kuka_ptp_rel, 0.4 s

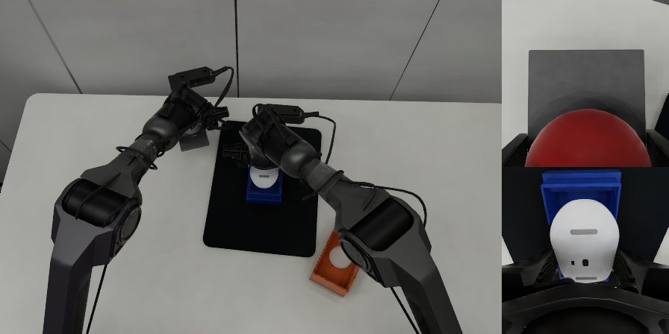R joints 38 137 -114 -11 63 48, 425 -14 76, 23 -4 -97, 9 100 -1, 58. L joints -24 134 -106 19 50 -49, 509 151 83, 37 12 -92, 29 -96 -1, 62. Camera -11 13 952, 44 0 -90, 1 -100 0

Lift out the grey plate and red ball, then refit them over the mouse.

R: PTP_REL {A1 0.01, A2 0.77, A3 1.94, A4 -0.27, A5 -2.72, A6 0.59}
R: GRIP(45.4)
L: GRIP(47.4)
